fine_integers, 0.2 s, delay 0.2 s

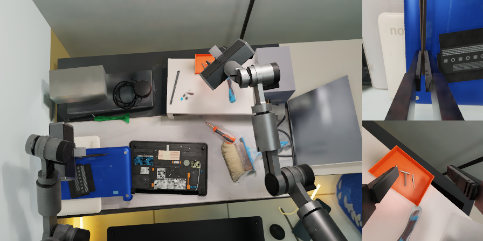R 680 -138 144, 58 9 -81, 55 -78 30, 64. L 391 323 76, 7 -11 -99, -100 -3 -7, 4. Camera 159 8 1310, 26 -1 -97, -7 -100 0
68029,-13810,14441,27102,9883,9163,6364,39092,32308,7620,22281,-21651,1933,436

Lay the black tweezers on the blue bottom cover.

67793,-13881,13923,27169,9869,9060,6336,39027,32411,6132,22260,-21662,1935,0
